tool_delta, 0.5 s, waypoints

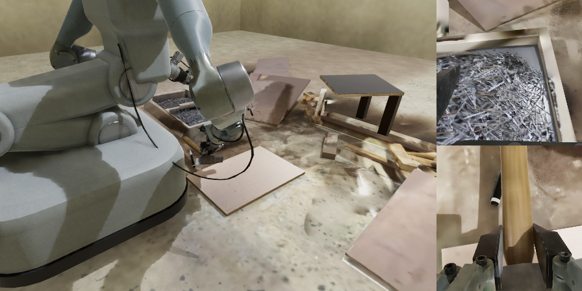R -56 603 966, -30 82 48, 86 2 51, 25. L -67 459 1350, 68 61 41, 50 3 -87, 101. Camera 685, 0 50 87, 100 0 0

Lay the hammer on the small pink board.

R450529467477501519475
